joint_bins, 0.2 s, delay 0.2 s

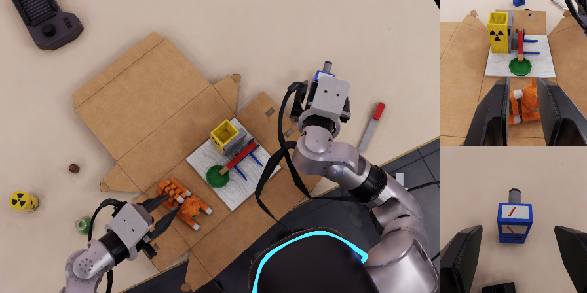R joints -26 -31 14 -24 73 29 -91, 315 -229 73, 65 -56 -51, -64 -76 1, 64. L joints -27 94 -46 -17 -65 -16 -39, 230 113 110, 28 -87 -40, -95 -31 1, 24. Camera 123 67 918, 20 -9 -98, -41 -91 0

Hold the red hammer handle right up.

129 130 125 126 126 132 129 204 128 128 128 128 128 128 128 74
